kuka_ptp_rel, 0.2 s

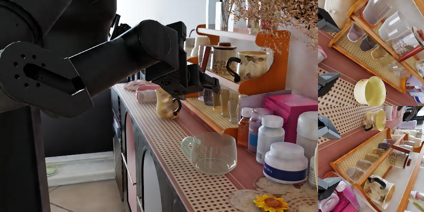R joints 36 -40 15 -154 6 39 21, 276 -73 153, 59 64 -50, 80 -54 26, 81. L joints 75 42 44 -132 14 3 -31, 266 380 137, 67 -40 -63, -70 -61 -36, 85. Camera 1 -900 363, 19 94 -27, 98 -20 -1

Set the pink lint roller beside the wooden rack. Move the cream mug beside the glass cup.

R: PTP_REL {A1 -11.32, A2 -1.01, A3 9.33, A4 0.56, A5 2.86, A6 7.10, A7 4.97}
R: GRIP(72.8)
L: PTP_REL {A1 1.28, A2 3.24, A3 2.97, A4 3.90, A5 -3.07, A6 -2.70, A7 -4.25}
L: GRIP(77.4)
